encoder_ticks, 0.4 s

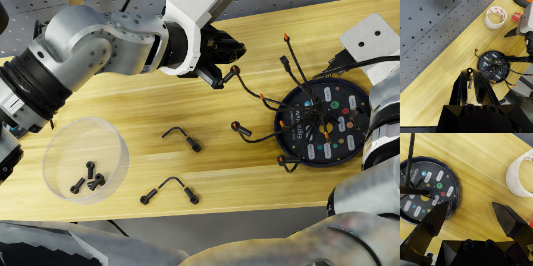R joints -44 -19 17 56 -3 24 29, 332 -162 16, 42 24 -87, 59 -80 7, 82. L joints -57 25 -42 18 -46 56 2, 348 7 118, 45 -38 -81, -64 -77 0, 10. Camera -15 -215 697, 37 37 -85, 15 -93 -33
1543,1837,2241,2683,2015,2318,2372,82,1405,2329,1566,2253,1528,2680,2074,10

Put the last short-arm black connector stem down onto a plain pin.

1545,1839,2243,2679,2014,2332,2367,82,1325,2247,1535,2379,1558,2660,2041,4
